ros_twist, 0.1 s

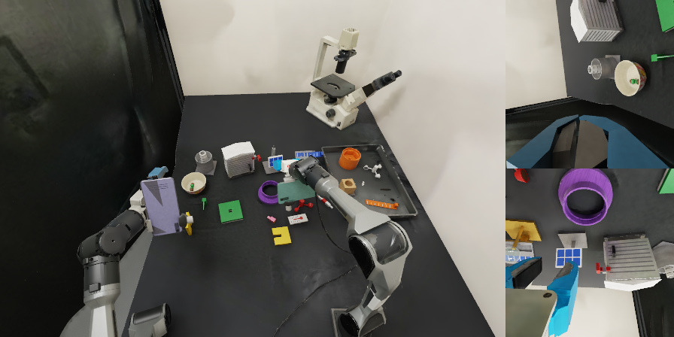R 532 -117 144, 69 8 -72, -11 99 1, 42. L 330 258 268, 87 -16 -47, -47 8 -88, 48. Camera -112 -6 858, 66 1 -75, 1 -100 -1

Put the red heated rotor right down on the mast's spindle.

right_twist: {linear: {x: -0.117, y: -0.051, z: -0.048}, angular: {x: -0.03, y: 0.04, z: -0.28}}
right_gripper: {position: 0.041}
left_twist: {linear: {x: 0.000, y: 0.000, z: 0.000}, angular: {x: 0.00, y: 0.00, z: 0.00}}
left_gripper: {position: 0.049}
